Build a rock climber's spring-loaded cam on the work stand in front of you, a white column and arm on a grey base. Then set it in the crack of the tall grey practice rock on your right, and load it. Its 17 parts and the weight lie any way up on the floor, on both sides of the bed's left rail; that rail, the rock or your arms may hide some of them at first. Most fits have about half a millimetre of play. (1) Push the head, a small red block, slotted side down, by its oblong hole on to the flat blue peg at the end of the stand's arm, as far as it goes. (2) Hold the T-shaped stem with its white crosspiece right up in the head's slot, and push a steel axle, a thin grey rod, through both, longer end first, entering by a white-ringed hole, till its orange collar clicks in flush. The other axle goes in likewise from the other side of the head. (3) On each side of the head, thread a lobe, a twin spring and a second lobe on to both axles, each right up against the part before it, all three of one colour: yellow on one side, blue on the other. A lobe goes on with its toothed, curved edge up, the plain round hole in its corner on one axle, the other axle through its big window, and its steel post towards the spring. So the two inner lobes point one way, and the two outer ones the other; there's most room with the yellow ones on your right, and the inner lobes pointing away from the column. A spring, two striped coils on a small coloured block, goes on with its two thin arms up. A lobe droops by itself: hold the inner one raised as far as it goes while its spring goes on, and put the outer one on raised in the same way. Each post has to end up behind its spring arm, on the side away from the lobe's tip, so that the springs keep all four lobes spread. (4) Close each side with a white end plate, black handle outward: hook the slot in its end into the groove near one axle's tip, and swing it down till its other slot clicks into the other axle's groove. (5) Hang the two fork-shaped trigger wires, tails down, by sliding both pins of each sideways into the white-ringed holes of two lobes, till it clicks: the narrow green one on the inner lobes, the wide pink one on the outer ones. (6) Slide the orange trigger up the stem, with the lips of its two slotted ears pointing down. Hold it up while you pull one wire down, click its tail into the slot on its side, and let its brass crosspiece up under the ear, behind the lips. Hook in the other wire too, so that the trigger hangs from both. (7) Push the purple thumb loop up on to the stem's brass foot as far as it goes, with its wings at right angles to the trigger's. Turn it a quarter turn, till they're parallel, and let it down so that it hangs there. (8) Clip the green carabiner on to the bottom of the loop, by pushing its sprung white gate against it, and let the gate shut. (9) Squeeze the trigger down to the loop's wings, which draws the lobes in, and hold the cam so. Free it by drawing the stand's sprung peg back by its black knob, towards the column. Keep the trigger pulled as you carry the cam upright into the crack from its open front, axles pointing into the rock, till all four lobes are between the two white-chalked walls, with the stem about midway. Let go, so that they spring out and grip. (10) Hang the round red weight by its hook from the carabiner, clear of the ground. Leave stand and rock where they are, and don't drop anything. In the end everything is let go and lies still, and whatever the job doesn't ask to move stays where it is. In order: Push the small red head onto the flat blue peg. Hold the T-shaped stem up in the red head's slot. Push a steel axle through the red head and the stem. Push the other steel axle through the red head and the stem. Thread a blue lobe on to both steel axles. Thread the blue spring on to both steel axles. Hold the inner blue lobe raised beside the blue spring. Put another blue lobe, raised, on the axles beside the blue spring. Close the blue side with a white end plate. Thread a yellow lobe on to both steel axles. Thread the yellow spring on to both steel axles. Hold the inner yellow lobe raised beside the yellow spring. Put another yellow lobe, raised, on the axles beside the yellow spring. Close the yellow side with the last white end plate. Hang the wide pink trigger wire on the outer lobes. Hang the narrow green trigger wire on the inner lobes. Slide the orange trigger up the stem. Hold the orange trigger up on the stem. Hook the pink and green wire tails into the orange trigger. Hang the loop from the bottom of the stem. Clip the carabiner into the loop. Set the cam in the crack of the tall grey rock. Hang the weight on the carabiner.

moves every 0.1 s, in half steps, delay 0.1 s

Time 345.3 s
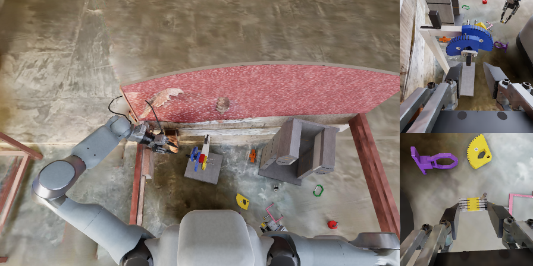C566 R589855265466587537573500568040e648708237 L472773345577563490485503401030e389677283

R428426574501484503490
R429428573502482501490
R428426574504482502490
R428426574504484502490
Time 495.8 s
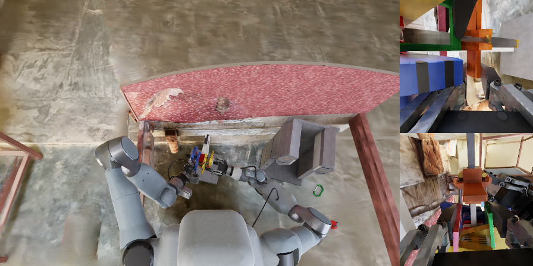C566 R505804340404491527472501404045e622767256 L496814345547550573487585449017e425696316

L498508499
L498506499
L498504499
L498504499
L498504499
L498504499
L498504499
R499500502500500500517 L496508498497500501515
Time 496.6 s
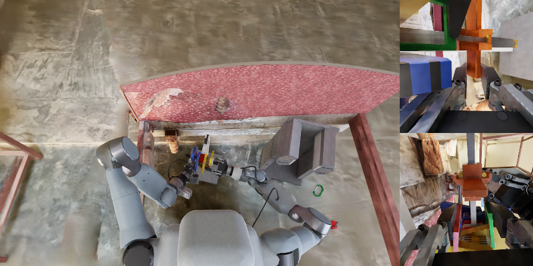C566 R505804340404491527472501404045e622767256 L496815345547551572486585449017e426697317

R499500502500500500517 L494514499496500503515
R499502502500500500513 L496508500499500502511
R500502504e493510492 L501502498
R500502504e493510492 L502500496
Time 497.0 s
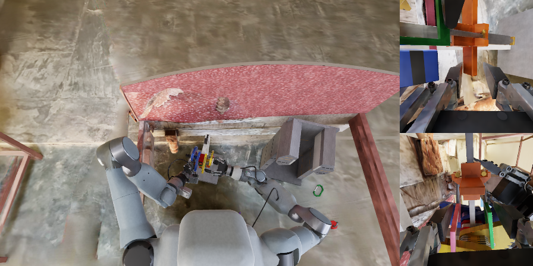C566 R505804339404491527473501404061e622768256 L495817345546552572486584448030e426697317

R502502505
R502502505
R502502505
R502502505
R502502505
R502502505
R502502505
hold
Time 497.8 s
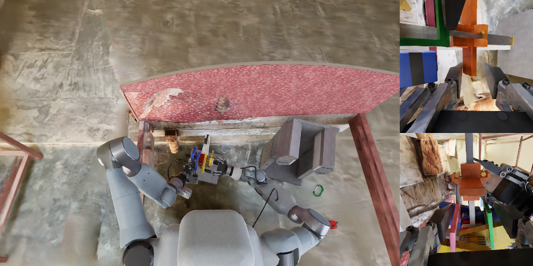C566 R505804339404491527473501404061e621769255 L495817345546552572486584448030e426697317

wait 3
R515500497 L494492490
R529502493 L486484479
R540506490 L482480474
R541508488e505504466 L482480474
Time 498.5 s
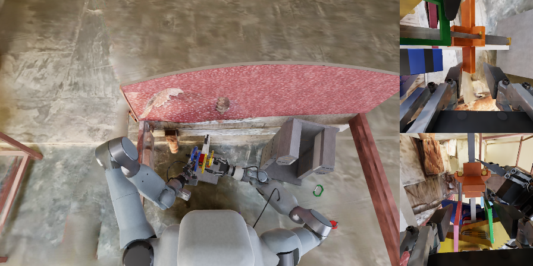C566 R508804339404491527473501404061e623768253 L494815342546552572485584448030e425696316

R541508488e500508462 L483480473
R541506492 L482480474
R539504492 L476474473493500501500
R541506491 L470470472488500500500e490438481
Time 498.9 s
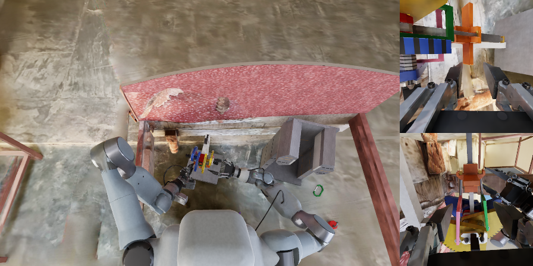C566 R516805337404491527473501404061e624768248 L490811337546553571485584448030e422692314

R535506485492506498500e510496457 L471450473485500499500e486406467
R530506482486510497500e513494443 L476438473483504498500
R516500484489506499500 L486448488490502497500
R511498483488508498500 L490446497493504496500
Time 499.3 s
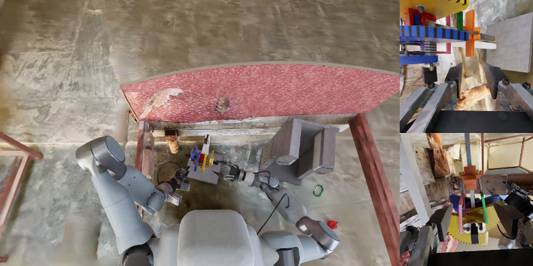C566 R522806334405494531469496405061e626766241 L486802331548559564485578439030e419674307

R511498483482514495500 L497436494488508493500
R510500473481512494500e521474452 L496428500492510493500
R506498472480512496500e519474453 L483430498493512492500e472412410
R509498475477514497500 L472432494489514492500e466416395
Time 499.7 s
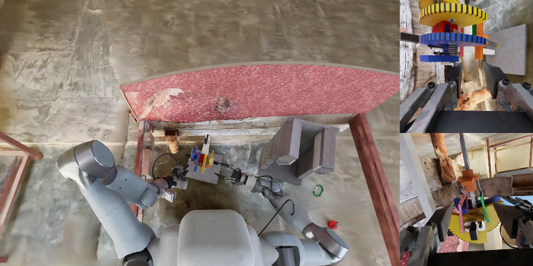C566 R525807332408501539462487409061e630762235 L485792329554562557484574435030e418659297

R507500474480512496500 L467438502490510493500
R504502472481512497500 L466438500494512494500
R506506472480514496500 L462438486494516494500
R505508471480512496500 L459440487494514494500
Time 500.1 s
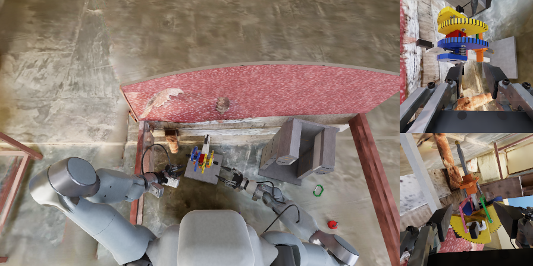C566 R527807328413510547452476416061e635755229 L481781326563563545481569430030e414645280

R507512467476514494500 L472466501496506498500
R508520464472520494500 L486488508e488496480
R509524455470520493500 Le484504491
R506526451468520492500 L503496504
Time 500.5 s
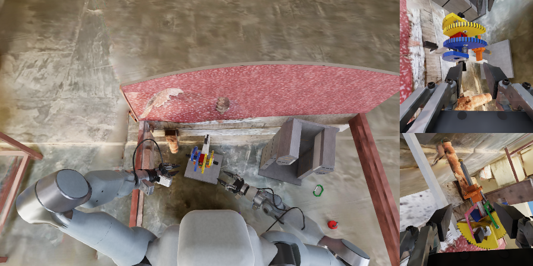C566 R530811322421525556438463431061e639745225 L476774324567563539478567429030e414639269

R510526453470520493500 L503498504
R508526452470522493500
R511528454470522493500
R510524453470520493500
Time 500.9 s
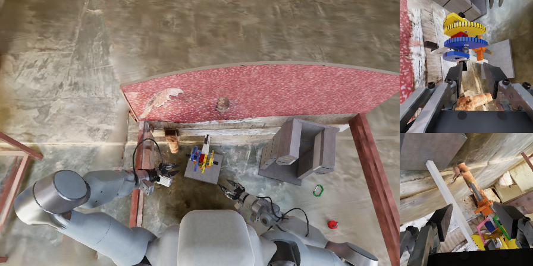C566 R533818314434543561425455451061e642738222 L476774324567563539478567429030e413639269

R514526453470520493500
R514522453470522493500
R518520455470522493500
R517516457470520493500
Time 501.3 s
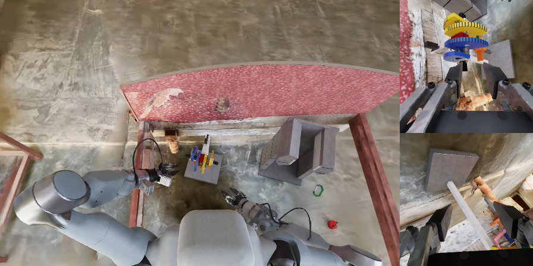C566 R537823306447560560416452475061e643735221 L476774324567563539478567430030e413639269

R520516459471520491500
R519512460471522491500e496506486
R519514460470522493500
R518512462472522494500 Le489504494
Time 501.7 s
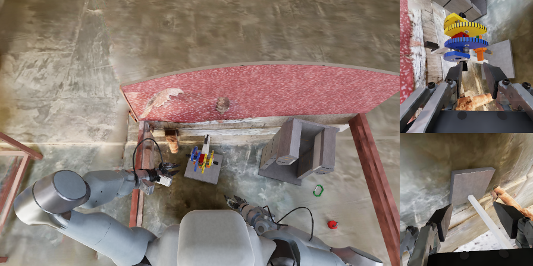C566 R542827298461576552411455499061e642735219 L476774324567563539478567430030e413639269

R520518463471522491500 Le489504494
R518520462470520493500
R516526466472520494500
R518534467473522492500
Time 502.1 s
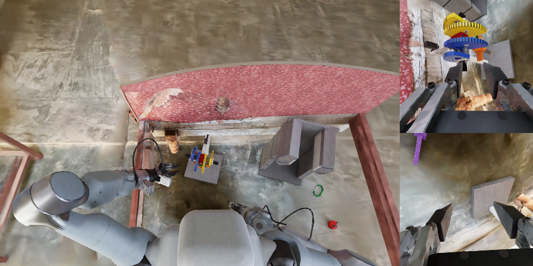C566 R546832290474588539410463523061e640741217 L476774324567563539478567429030e411640268

R513546464472524494500
R510554460470522493500
R509562459472520494500
R504564463474520493500
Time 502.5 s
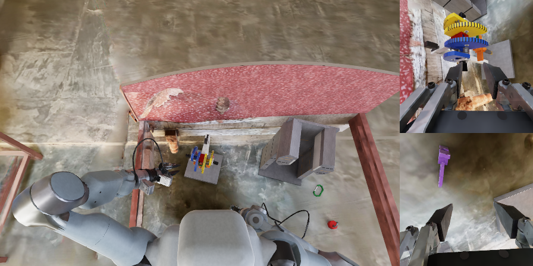C566 R549841282484596523413475544061e633752214 L476774324567563539478567430030e411640268

R505552471481514494500
R500552475481514497500
R503562470480516496500
R501564469480514496500
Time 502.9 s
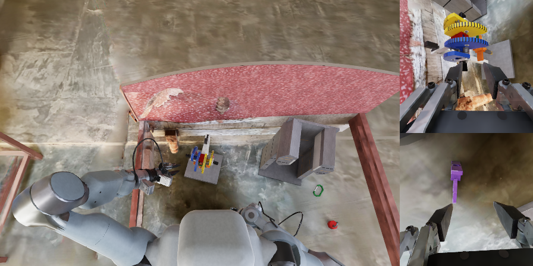C566 R550852277490599510418486556061e626761213 L476774324567563539478567430030e411640268

R501540478489508496500
R500532484490506497500
R499534481489508499500
R500534484490508497500e492512514
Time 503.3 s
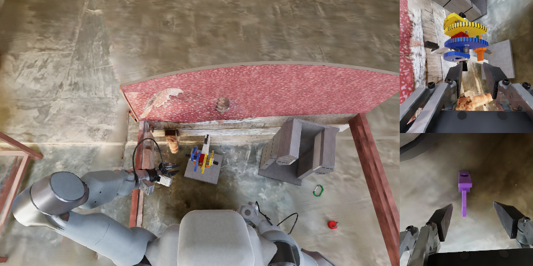C566 R550861273493600501422493562061e621767213 L476774324567563539478567430030e411640268

R500528484492506498500e498508517
R498522487494504499500
R501518489494504499500
R499516490
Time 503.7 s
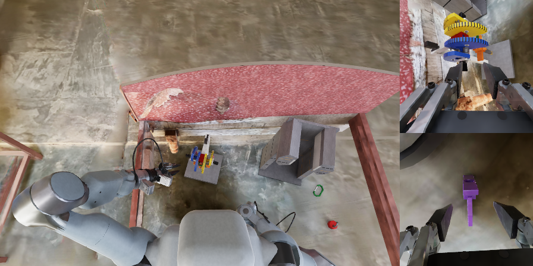C566 R550866271494600497425498566061e620769215 L476774324567563539478567430030e411640268

R498514492496502498500
R496514491496502500500e502502517
R498514492496502500500e506500519
R505510496 Le491504495
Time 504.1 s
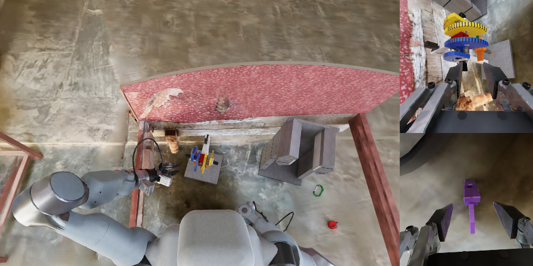C566 R550868270494600494426500567061e619770216 L476774324567563539478567430030e411640268

R501506494 Le491504495
R498502495
R499502497
R499500497
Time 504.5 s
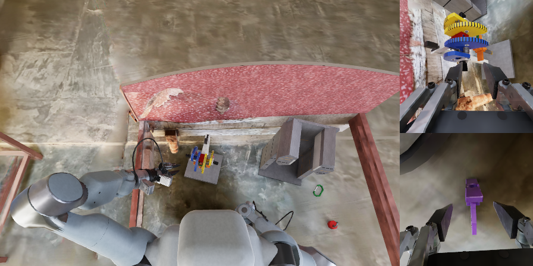C566 R550869269495600493426501567061e619770217 L476774324567563539478567430030e410640267

hold
R497500496
R497500496
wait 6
R498524499500502500482
R496544498501502498482
R498550495499502497487
R498532495
